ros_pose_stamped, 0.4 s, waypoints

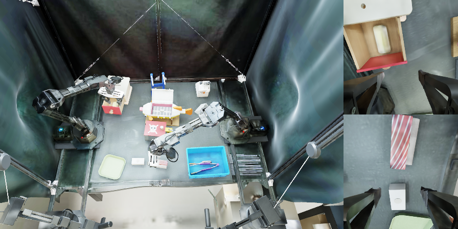R -197 68 73, 1 20 -98, -100 8 1, 57. L 144 286 142, 2 -7 -100, -32 -95 6, 58. Camera -690 -14 1340, 53 -3 -85, -4 -100 1
right_pose: {position: {x: -0.1970, y: 0.0677, z: 0.0727}, orientation: {x: -0.675, y: 0.731, z: 0.070, w: 0.071}}
right_gripper: {position: 0.0575}
left_pose: {position: {x: 0.1443, y: 0.2859, z: 0.1423}, orientation: {x: 0.986, y: -0.161, z: 0.014, w: 0.034}}
left_gripper: {position: 0.0576}

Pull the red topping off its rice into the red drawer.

right_pose: {position: {x: -0.2178, y: -0.0442, z: 0.0684}, orientation: {x: -0.636, y: 0.766, z: 0.063, w: 0.073}}
right_gripper: {position: 0.0580}
left_pose: {position: {x: 0.0382, y: 0.2141, z: 0.1455}, orientation: {x: 0.919, y: -0.358, z: 0.099, w: 0.131}}
left_gripper: {position: 0.0582}
